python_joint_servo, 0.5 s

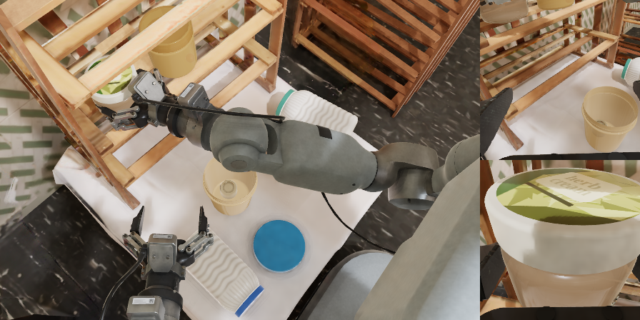R joints -44 89 -2 98 19 -35 32, 658 25 380, 95 11 -28, 12 -99 1, 92. L joints 49 -10 20 -121 -56 -8 7, 420 118 341, 60 -72 -35, -77 -64 -1, 100. Camera 179 222 1057, 26 -32 -91, -77 -63 0
right.servo_j([-0.761, 1.560, -0.044, 1.712, 0.333, -0.615, 0.561])
right.gripper.move(0.092)
left.servo_j([0.857, -0.173, 0.357, -2.114, -0.986, -0.139, 0.130])
left.gripper.move(0.100)

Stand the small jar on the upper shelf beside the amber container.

right.servo_j([-0.712, 1.496, -0.112, 1.674, 0.449, -0.559, 0.632])
right.gripper.move(0.051)
